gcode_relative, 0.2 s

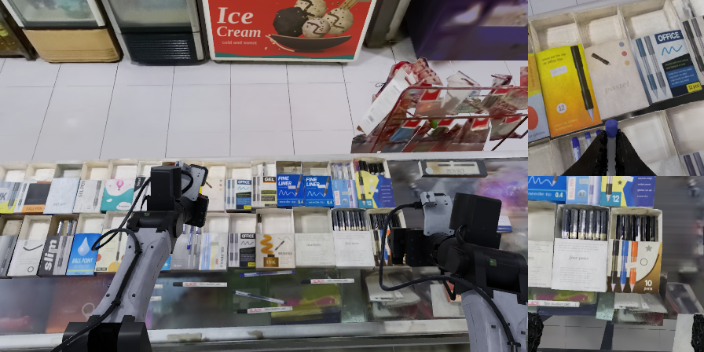R 272 -271 225, 47 2 -88, 0 -100 -2, 94. L 416 185 128, 57 -19 -80, -29 -96 2, 7. Camera 40 48 934, 48 -3 -88, -4 -100 1

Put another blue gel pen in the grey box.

T1 G91 G1 X0.0 Y0.0 Z0.0 A0.0 B0.0 C0.0 S94.0
T2 G91 G1 X26.7 Y10.3 Z1.4 A-0.5 B-2.3 C5.4 S0.0
